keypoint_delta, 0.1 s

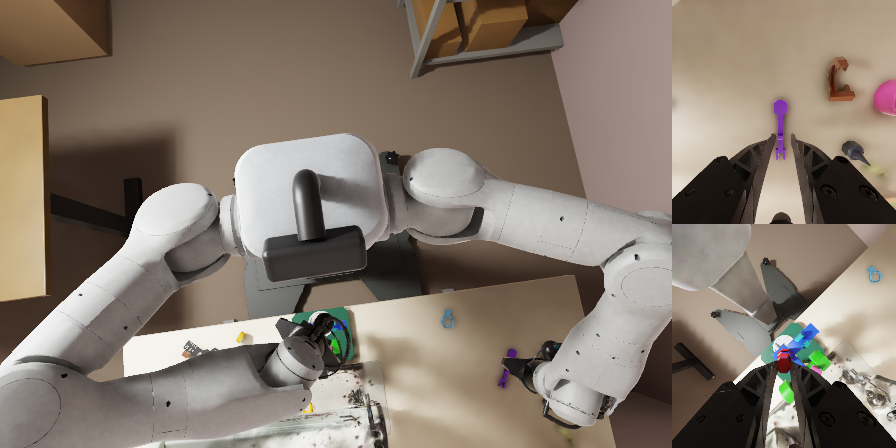R -40 871 -96, 13 98 17, 80 0 -60, 16. L 446 996 -201, 2 100 -6, 92 -4 -40, 24. Camera 1047, 0 99 16, 100 0 0

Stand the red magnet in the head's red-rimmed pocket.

R498501497517498494491498513 L500500500504500498496500502
